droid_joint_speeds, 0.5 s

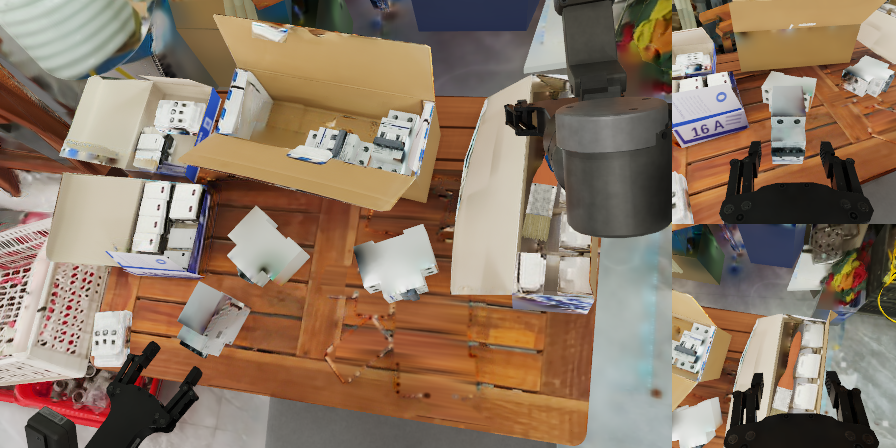R joints 75 68 -100 -122 113 18 -52, 427 -227 225, 57 5 -82, 8 -100 0, 61. L joints 59 19 -1 -95 -10 -38 -18, 183 214 89, 87 -40 -29, -42 -91 0, 58. Camera 126 -187 839, 28 26 -92, 6 -97 -25

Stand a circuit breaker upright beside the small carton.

[0.00, 0.00, 0.00, 0.00, 0.00, 0.00, 0.00, 0.17, -0.23, -0.07, 0.07, 0.26, 0.02, -0.10, -0.01, 0.21]
